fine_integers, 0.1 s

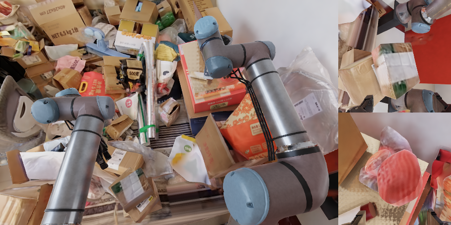R 678 -323 550, 19 -44 -88, -92 -40 0, 88. L 392 251 443, -71 -24 -66, -66 -7 75, 88. Camera 138 41 1095, 56 -11 -82, -23 -97 -2
67774,-32341,55032,23466,-15398,5936,8760,39182,25057,44324,18041,-15091,-5573,8760

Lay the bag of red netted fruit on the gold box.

67388,-30676,58030,23450,-15393,5952,8756,39192,25058,44316,18043,-15086,-5583,8760
